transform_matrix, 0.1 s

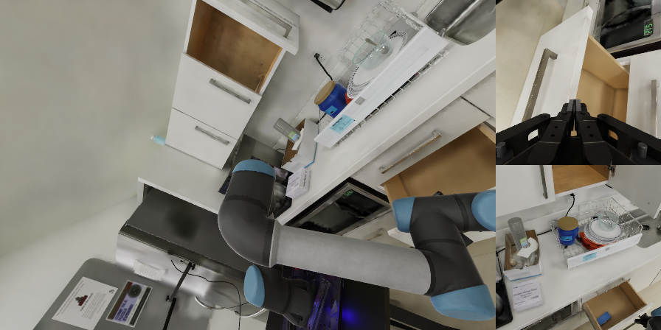R 356 -421 -135, 41 62 -67, 60 37 71, 1. Camera -5 -777 551, 49 86 -16, 30 -34 -89
matrix: -0.681 0.605 0.412 0.356 0.698 0.366 0.616 -0.421 0.222 0.707 -0.671 -0.135; gripper: 0.001

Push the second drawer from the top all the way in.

matrix: -0.696 0.551 0.461 0.348 0.700 0.375 0.608 -0.427 0.163 0.745 -0.647 -0.151; gripper: 0.000
